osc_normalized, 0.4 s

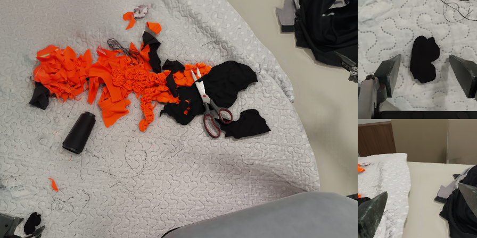R 424 -450 214, 89 36 -27, 37 -93 -1, 88. L 209 412 12, 38 -22 -90, -51 -86 -1, 61. Camera 109 44 897, 31 -7 -95, -23 -97 0

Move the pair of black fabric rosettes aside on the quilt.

[0.000, 0.000, 0.000, 0.000, 0.000, 0.000, -1.00, -0.001, -0.001, 0.018, 0.000, 0.000, 0.000, 0.54]
